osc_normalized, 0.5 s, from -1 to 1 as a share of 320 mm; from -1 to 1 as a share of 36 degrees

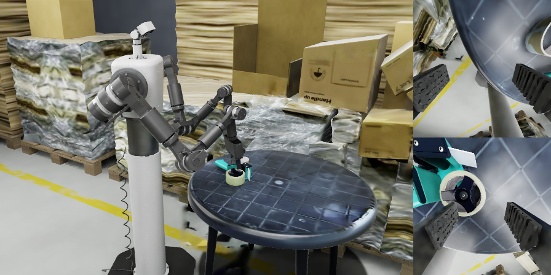R 491 -86 121, 15 7 -99, 41 -91 0, 58. L 424 290 131, 0 0 -100, 29 -96 0, 80. Camera 520 -1774 877, -10 93 -34, 99 10 0

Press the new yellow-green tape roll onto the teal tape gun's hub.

[-0.018, -0.003, 0.054, 0.008, -0.003, 0.006, -1.00, 0.000, 0.000, 0.000, 0.000, 0.000, 0.000, -1.00]
